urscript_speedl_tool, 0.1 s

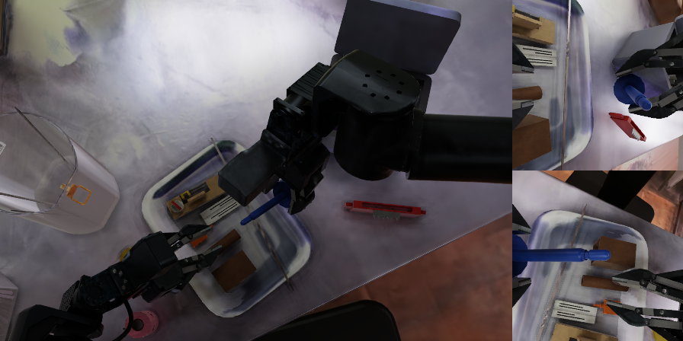R 41 904 144, -10 91 -39, -73 20 65, 43. L -76 953 77, 70 57 42, 51 0 -86, 26. Camera 1006, 0 98 19, 100 0 0

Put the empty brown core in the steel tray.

speedl(in_tool([0.000, 0.000, 0.000, 0.00, 0.00, 0.00]), a=5) # right
rq_move(255) # right
speedl(in_tool([-0.014, -0.003, -0.006, 0.00, 0.00, 0.00]), a=5) # left
rq_move(192) # left
